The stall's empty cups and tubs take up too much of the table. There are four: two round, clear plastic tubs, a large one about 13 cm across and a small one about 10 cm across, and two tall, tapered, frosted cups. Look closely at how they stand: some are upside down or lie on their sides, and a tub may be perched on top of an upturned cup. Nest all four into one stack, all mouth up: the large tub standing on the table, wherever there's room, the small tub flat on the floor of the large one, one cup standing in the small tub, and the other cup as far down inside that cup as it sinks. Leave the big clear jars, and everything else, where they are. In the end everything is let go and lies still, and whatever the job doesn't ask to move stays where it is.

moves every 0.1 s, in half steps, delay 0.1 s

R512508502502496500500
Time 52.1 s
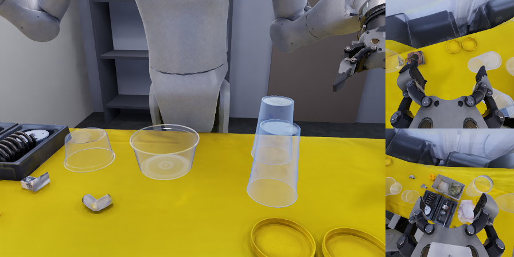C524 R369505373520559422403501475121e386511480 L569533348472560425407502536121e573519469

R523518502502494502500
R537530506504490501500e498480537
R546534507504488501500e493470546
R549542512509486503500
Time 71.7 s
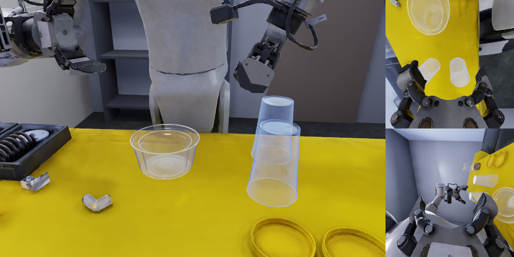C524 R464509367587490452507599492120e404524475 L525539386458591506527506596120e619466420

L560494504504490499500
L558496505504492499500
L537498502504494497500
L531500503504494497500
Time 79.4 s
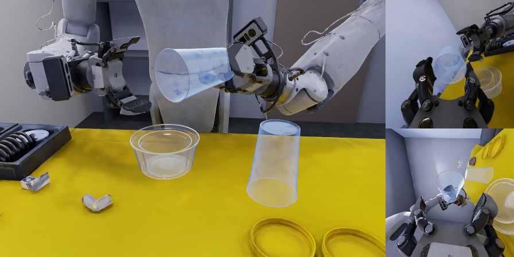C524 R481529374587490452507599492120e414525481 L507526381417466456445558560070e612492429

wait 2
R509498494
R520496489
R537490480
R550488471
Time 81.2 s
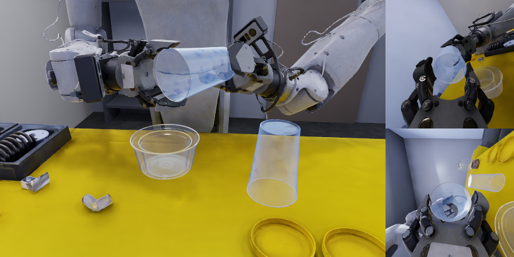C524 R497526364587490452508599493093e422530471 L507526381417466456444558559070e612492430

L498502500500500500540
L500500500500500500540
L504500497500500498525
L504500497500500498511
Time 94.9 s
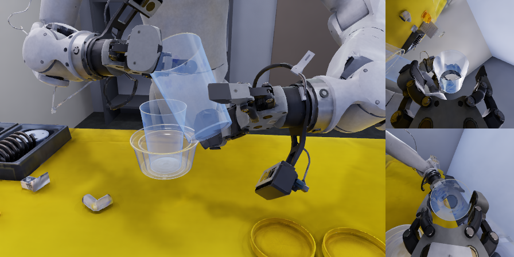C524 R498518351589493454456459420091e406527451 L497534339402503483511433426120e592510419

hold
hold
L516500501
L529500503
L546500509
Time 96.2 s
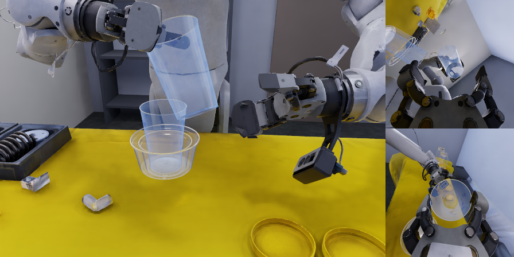C524 R496511358591517462467473410091e401524447 L513534349402503482512433427120e603504428

R483480545520488523490 L498500511e496508511
R483490545520490523490
R485496543518490521490
R489498530511492514490
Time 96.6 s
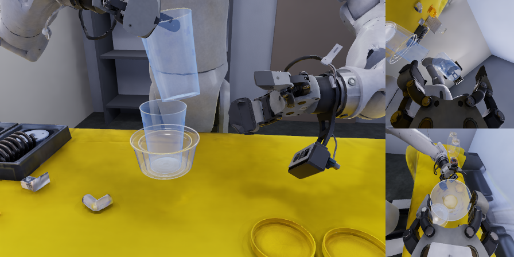C524 R493509367590535472476484404091e393519441 L513534351402503482512433427120e604504430

R489502522508494513490
R491508522510496513490
R493506517510496511490
R494504515508496509490
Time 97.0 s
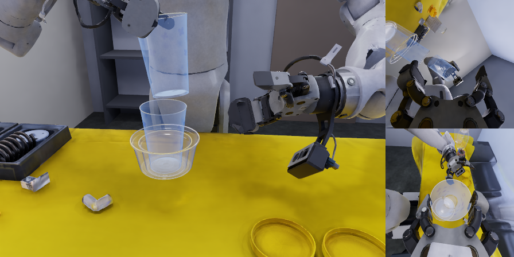C524 R491510373586547481483492402091e389515437 L512534351402503482512433426120e604504431

R495502509505496507490
R497504509505496507490
R497508505507498507490
R497510505508498509490
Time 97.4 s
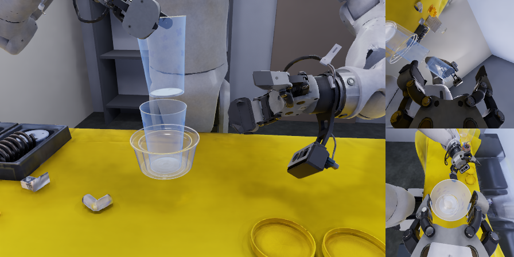C524 R490510376584552486486496401091e388513434 L512534351402503482512433426120e604504431

R497510505508496509490
R499508504507496507490
R500504498e490486487
Re489488494
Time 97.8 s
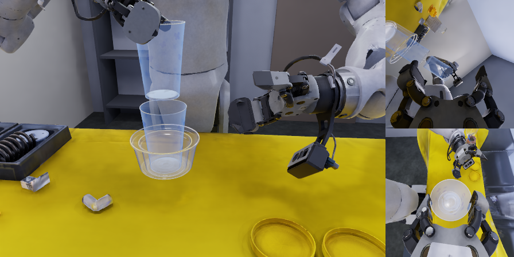C524 R489512377582557490488500401091e388511431 L512534351402503482512433426120e604504431

hold
hold
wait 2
R500522500
R500544502498500498490
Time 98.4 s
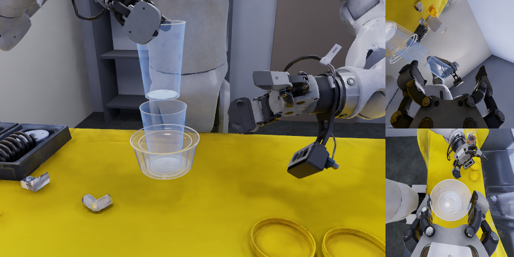C524 R490513376582557490488500401091e386510431 L512534351402503482512433426120e604504431

R499564506
R499572508500500498490
R499572506
R499570506
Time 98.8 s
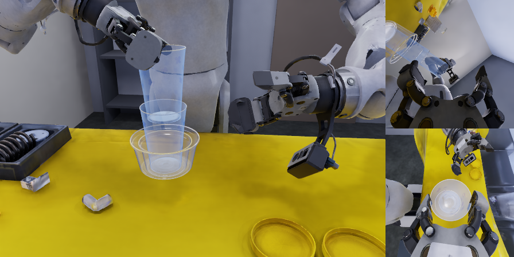C524 R490522376582556489488497401091e387513437 L512534351402503482512433426120e604504431

R501562504
R501554504
R501544504
R501538504
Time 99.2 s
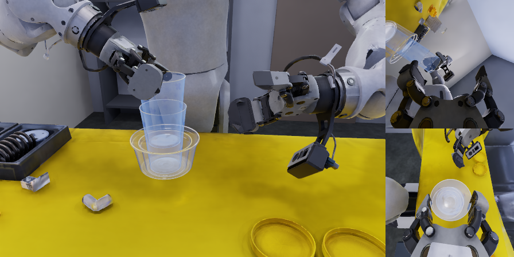C524 R489536376582556489488498401091e388516442 L512534351402503482512433426120e604504431

R503524504
R503514504
R502504502500500500530
R502502502500500500530e493492493
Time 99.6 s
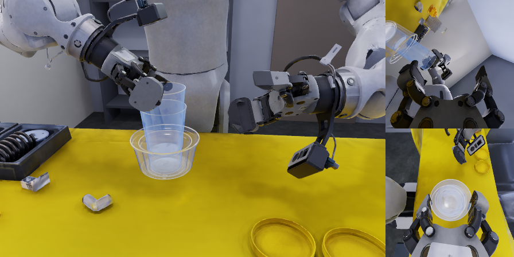C524 R489540377582556489488498401093e389517444 L512534351402503482512433426120e604504431

R502500502500500500526e493492493
R498502500498498502508
hold
hold
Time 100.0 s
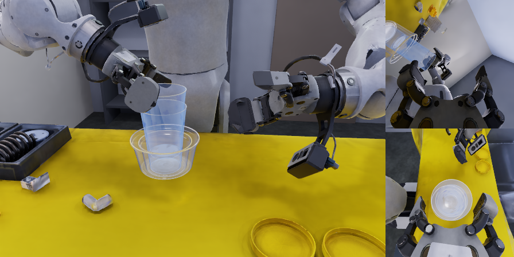C524 R490540377582556490488499401120e388516443 L512534351402503482512433426120e604504431

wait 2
R494478501
R488458502
R484430501
R482416501500500502500
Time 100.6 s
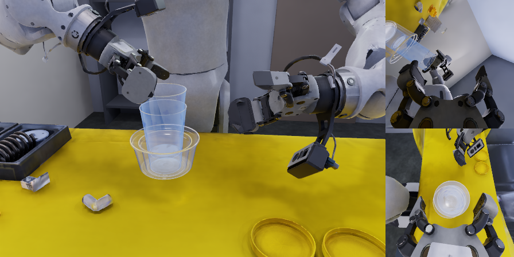C524 R488535377582556490488499401120e386514442 L512534351402503482512433426120e604504431

R490414502
R500420500500500502500
R502454502
R502482498
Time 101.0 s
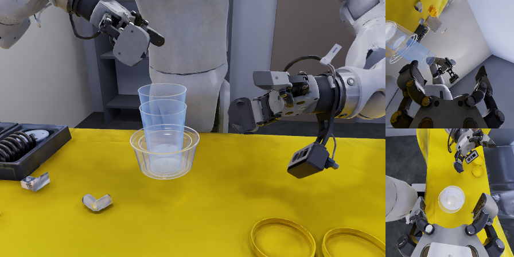C524 R487521378582557491488502401120e383510437 L512534351402503482512433426120e604504431

hold
hold
hold
hold
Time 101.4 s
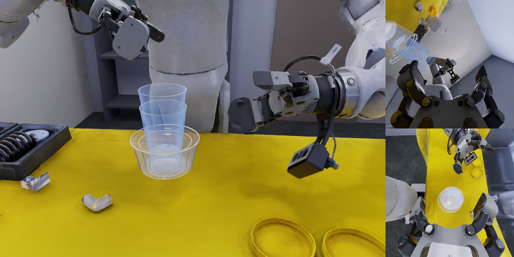C524 R487519378582557491488501401120e383509436 L512534351402503482512433426120e604504431

hold
hold
hold
hold
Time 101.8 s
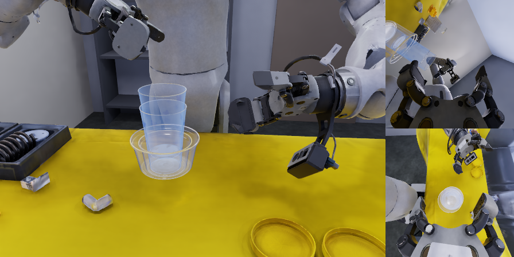C524 R487519378582557491488501401120e383509436 L512534351402503482512433426120e604504431

hold
hold
hold
hold
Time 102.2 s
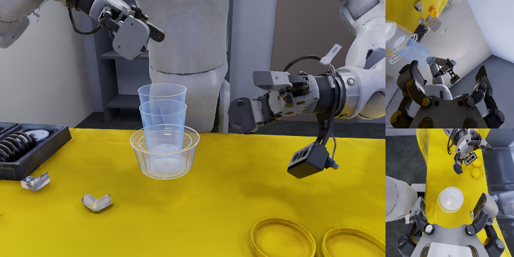C524 R487518378582557491488501401120e383509436 L512534351402503482512433426120e604504431

done
